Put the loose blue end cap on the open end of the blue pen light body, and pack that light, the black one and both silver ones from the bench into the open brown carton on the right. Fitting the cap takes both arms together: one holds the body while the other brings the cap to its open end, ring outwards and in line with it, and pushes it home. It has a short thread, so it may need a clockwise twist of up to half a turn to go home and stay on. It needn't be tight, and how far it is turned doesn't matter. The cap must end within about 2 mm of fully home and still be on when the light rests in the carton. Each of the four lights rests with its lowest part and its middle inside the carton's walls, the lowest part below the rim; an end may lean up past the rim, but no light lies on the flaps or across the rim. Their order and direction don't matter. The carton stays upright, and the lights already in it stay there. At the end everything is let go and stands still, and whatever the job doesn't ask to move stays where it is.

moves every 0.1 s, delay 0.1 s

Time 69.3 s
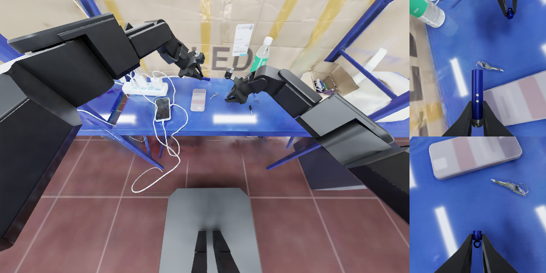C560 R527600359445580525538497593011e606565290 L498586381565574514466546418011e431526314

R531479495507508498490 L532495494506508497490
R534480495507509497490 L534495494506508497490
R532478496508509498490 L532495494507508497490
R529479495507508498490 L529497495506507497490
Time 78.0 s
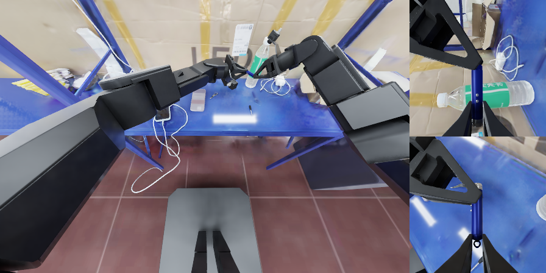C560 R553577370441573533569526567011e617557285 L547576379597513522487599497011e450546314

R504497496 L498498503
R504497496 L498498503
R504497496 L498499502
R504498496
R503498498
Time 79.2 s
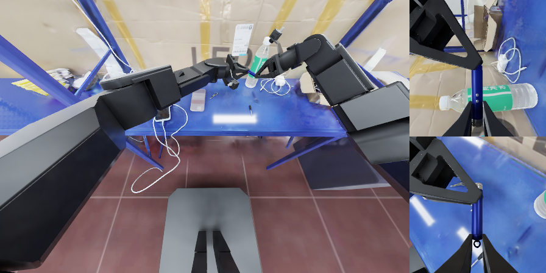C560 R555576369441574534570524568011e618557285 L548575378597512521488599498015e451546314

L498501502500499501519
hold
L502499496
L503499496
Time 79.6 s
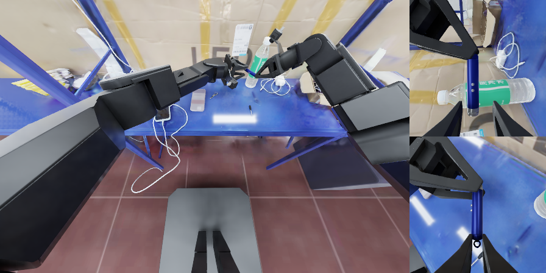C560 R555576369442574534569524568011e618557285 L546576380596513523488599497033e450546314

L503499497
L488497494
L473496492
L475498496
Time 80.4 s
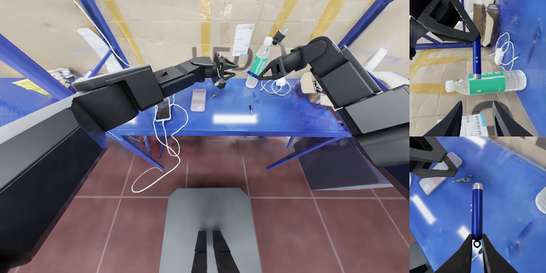C560 R559577366441573533569525568011e621556282 L533574377597513522487599498033e436545312

R527504501499509495490 L472492499
R519501500500506497490 L482491498
R522503505500508495490 L490496502
R527507512499512494490 L502498499
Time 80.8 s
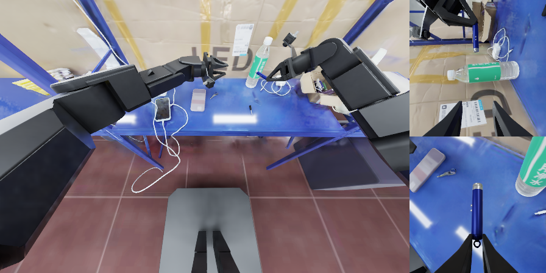C560 R568578367448576538577523559011e625554278 L523573377596514523487599497033e429544310

R521504509499509496490 L505497498
R527506511499511495490 L505497498
R537508516498515493490 L504497498
R530506512498511495490 L502498499
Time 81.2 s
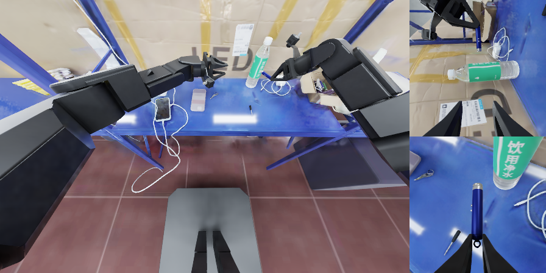C560 R575581371459580544586518547011e626553278 L524573377596513523487599497033e429544309

R530505513498512495490
R536508515498516493490
R527506512498511495490
R525506511498510496490
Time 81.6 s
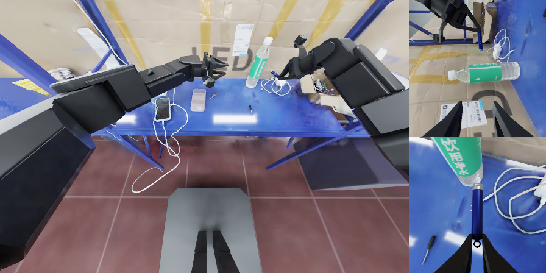C560 R587583376474584548595512530011e626552279 L524573377597513523487599497033e429544310

R533507514498515494490
R525506510498511496490
R522505507498509497490
R529506508497511495490
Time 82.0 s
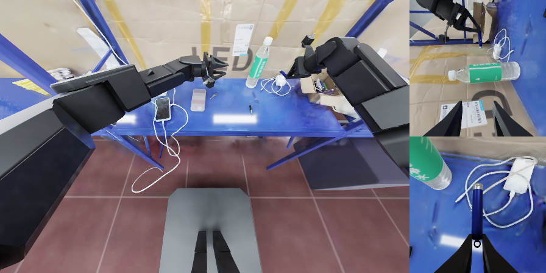C560 R598585379488586550599506514011e626550280 L524573377597513523487599497033e429544310

R530505509498511495490
R531504506498511496490
R533505503498510496490
R537504502498511495490
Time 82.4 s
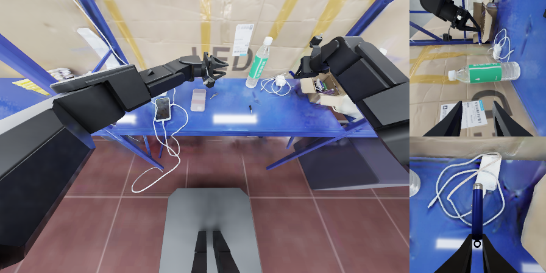C560 R611586381500588548600500500011e625548281 L524573377597513522487599497033e429544310

R541503501498513495490
R541503501498513495490
R543502500498512495490
R544502499497512495490
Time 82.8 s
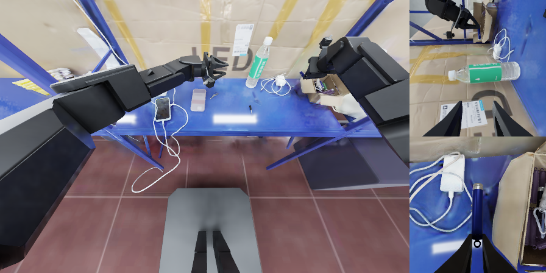C560 R624587382513588546599493485011e625546282 L524573377597513522487599497033e429544310

R546502499497514494490
R539502499498512496490
R535507500498510497490
R536510500498510496490
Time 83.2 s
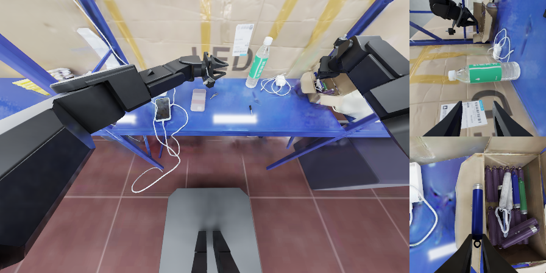C560 R640587382526587541594486470011e625543284 L524573377597513522487599497033e429544310

R531512501498509497490
R517510502498506498490
R508514504498503499490
R503516506
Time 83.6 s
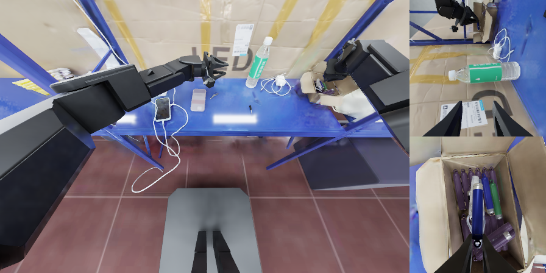C560 R650591383532587538591483462011e623542287 L524572377597513523487599497033e429544310

R503517504
R503514503
R503510503
R501506503
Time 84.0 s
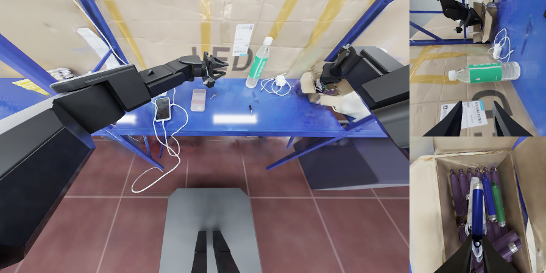C560 R651596384532587537591483462011e620542290 L524572377597513523487599497033e429544310

R500506502
R500507503
R500509504
R499509504
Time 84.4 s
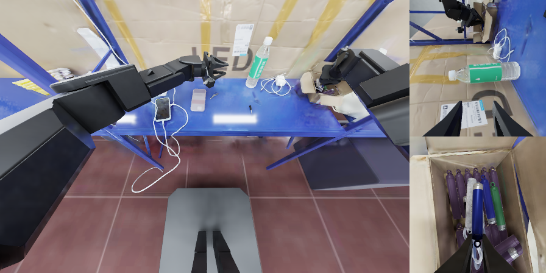C560 R652598385532587538591483462011e619541292 L524572377597513523487599497033e429544310

R498507502
R498504500
R498504500
R497504501
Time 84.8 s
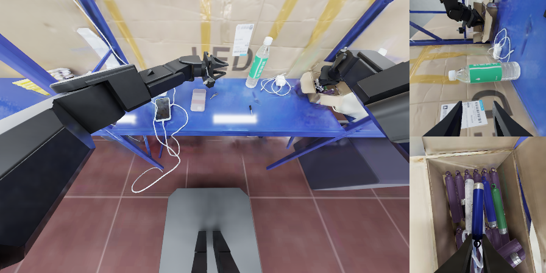C560 R652598385532587537591483461011e617541293 L524572377597513523487599497033e429544310

R498504500
R497504500
R496503501
R496503501
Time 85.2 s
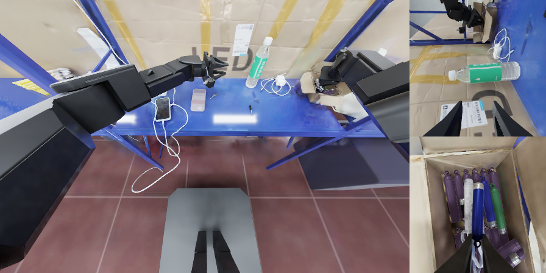C560 R653599385533587537591483461011e617541293 L524572377597513522487599497033e429544310

R497503501
R498501501
hold
hold
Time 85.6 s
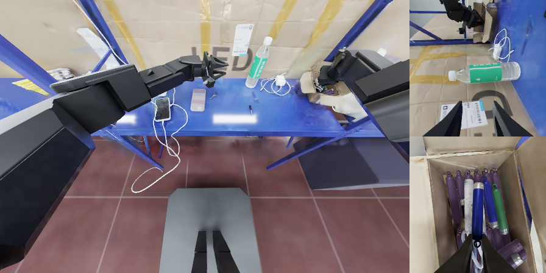C560 R652599385532587537591483462011e617540294 L524572377597513523487599497033e429544310

hold
R500501500500500500520
R500501500500500500520
R500501500500500500516
R503499499
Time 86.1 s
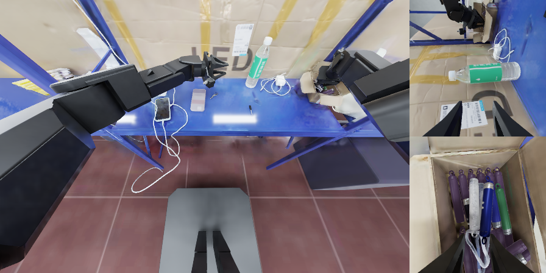C560 R651599386532587537591483462028e616541294 L524572377597513523487599497033e429544310

R504499498
R504499498
R504499498
R503499498
hold
R496483495
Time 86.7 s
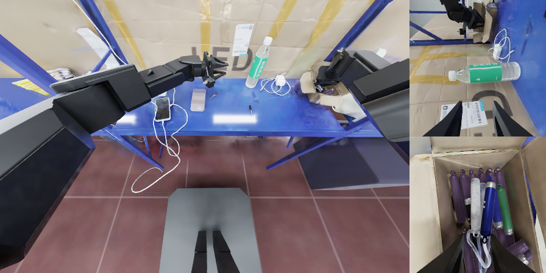C560 R651600386532587537591483462029e618541293 L524572377597513523487599497033e429544310

R491465491
R483455491503497499500
R475455490504497500500
R472470492504495500500
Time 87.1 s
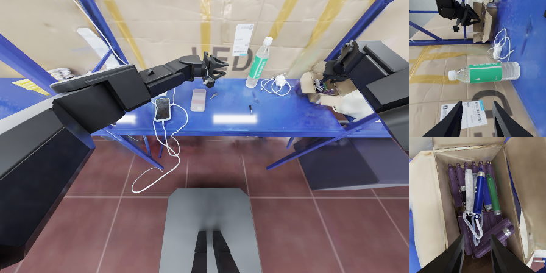C560 R648589380533588533589481459029e623542287 L524572377597513523487599497033e429544310

R477482496503495499500
R485488495
R491489495
R495491495
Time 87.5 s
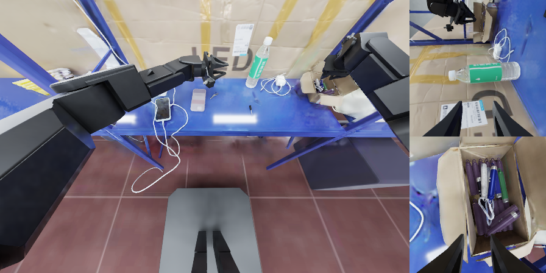C560 R640584377532588536591482462029e627543282 L524572377597513523487599497033e429544310

R496492495
R495492495
R495491496
R496491496
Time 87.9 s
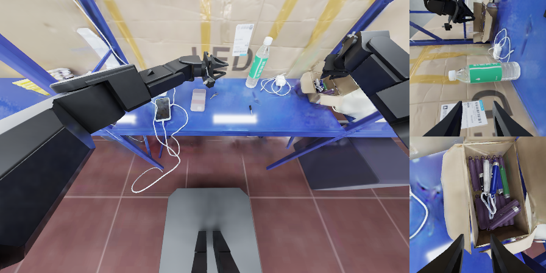C560 R638582375532588536591482462029e628543281 L524572377597513523487599497033e429544310

R498493497
R500495498e504493497
R502496498e504493498
R502494499
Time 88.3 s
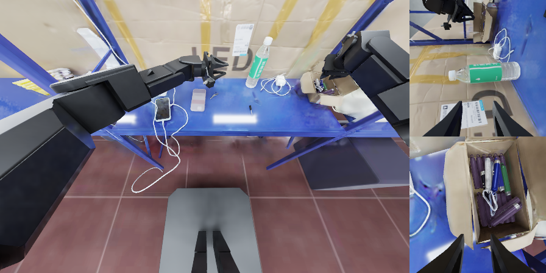C560 R637583374532588535591482462029e628543280 L524572377597513523487599497033e429544310

R501490502
R500491502
R501493501
R501496500
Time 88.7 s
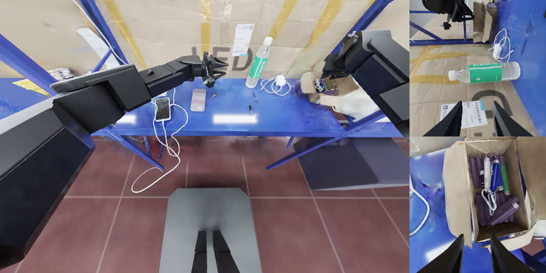C560 R637582374532588536591482463029e629542280 L524572377597513523487599497033e429544310

R500498500
hold
hold
hold
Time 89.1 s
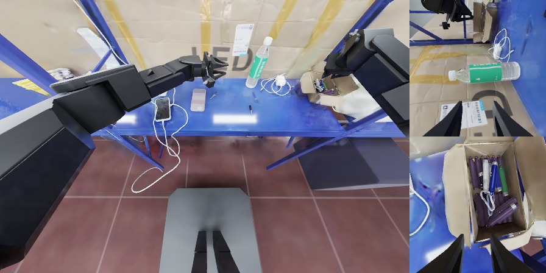C560 R637581374532587536591482462029e629541280 L524572377597513523487599497033e429544310

hold
hold
hold
hold
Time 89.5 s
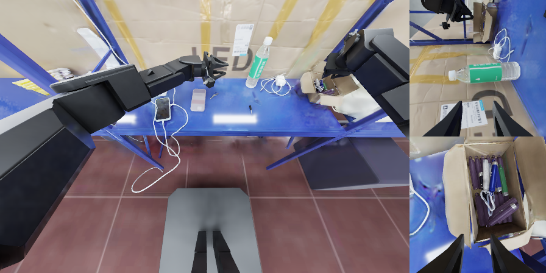C560 R637581374532587536591482463029e629541280 L524572377597513523487599497033e429544310

hold
hold
hold
hold
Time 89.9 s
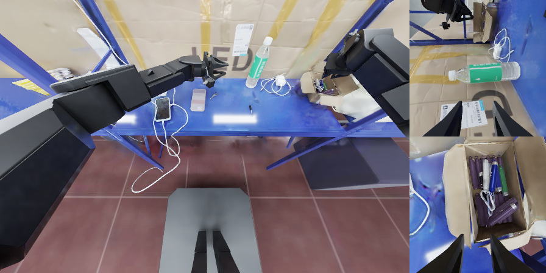C560 R637581374532587536591482463029e629541280 L524572377597513523487599497033e429544310

hold
hold
hold
hold
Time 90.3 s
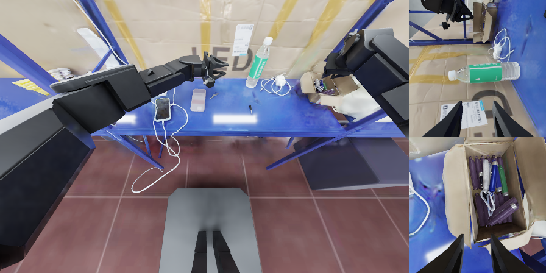C560 R637581374532587536591482463029e629541280 L524572377597513523487599497033e429544310

done
